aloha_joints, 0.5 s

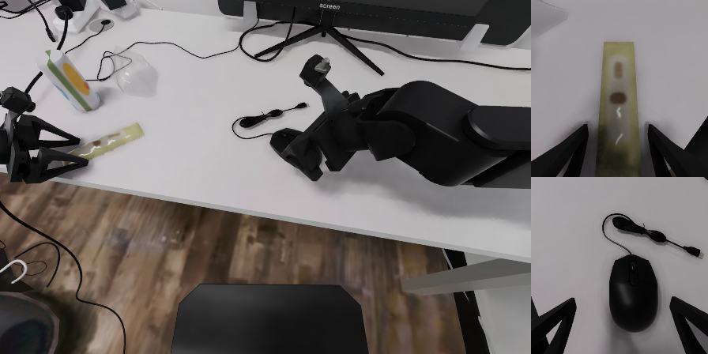R joints -64 40 88 -130 -63 -40 51, 475 -43 73, 44 50 -75, 76 -65 1, 94. L joints 48 -81 -74 89 60 -40 -9, 484 387 14, 42 -58 -70, -81 -58 0, 59. Torso joints 140. Base. Camera 219 25 388, 50 -1 -87, 1 -100 1
[0.842, -1.420, -1.295, 1.554, 1.043, -0.706, -0.165, 0.59, -1.115, 0.694, 1.539, -2.274, -1.103, -0.704, 0.884, 0.94, 0.140, 0.000, 0.000, 0.000]

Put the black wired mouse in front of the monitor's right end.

[0.842, -1.418, -1.295, 1.553, 1.043, -0.706, -0.165, 0.62, -1.078, 0.673, 1.564, -2.173, -1.102, -0.656, 0.829, 0.95, 0.140, 0.000, 0.000, -0.001]
